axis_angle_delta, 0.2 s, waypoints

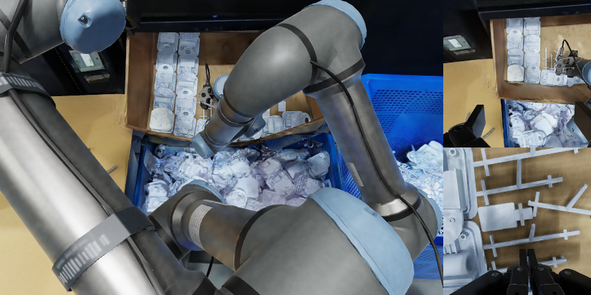R 639 57 -51, 49 -1 -87, 87 -13 49, 3. L 374 281 485, 52 3 -86, 1 -100 -3, 88. Camera -146 22 856, 55 5 -83, 5 -100 -3

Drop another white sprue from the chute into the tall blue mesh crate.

right position: -1.0 0.1 2.4; rotation: 0.68 -0.68 -0.28 0.2; gripper: 0.0
left position: 0.0 0.0 0.0
